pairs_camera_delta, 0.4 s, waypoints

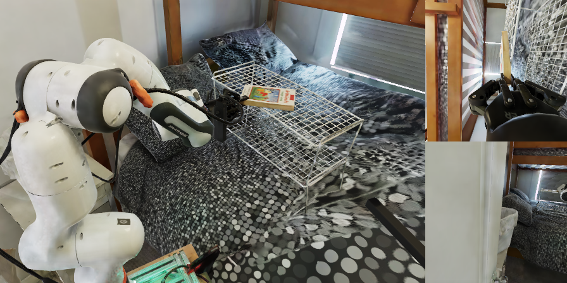R 114 -146 1101, 84 -33 43, 0 80 60, 20. Camera 923, 0 -79 -61

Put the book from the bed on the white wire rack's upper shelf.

position x=+4 y=-4 z=+6 rotation rx=+1.1 ry=+0.6 rz=-0.1 grip=-20
